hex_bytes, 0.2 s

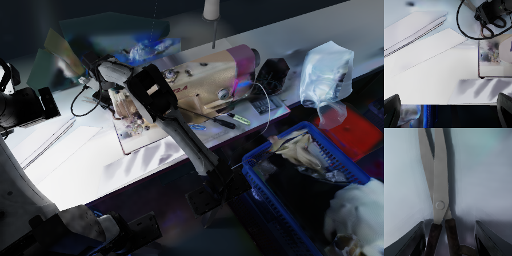R -354 688 554, -34 93 12, 41 3 91, 51. L -361 391 266, -21 89 41, 88 -1 47, 98. Camera 703, 0 85 53, 100 0 0

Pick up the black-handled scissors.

8057FD8038008008007E8800800800800800800000
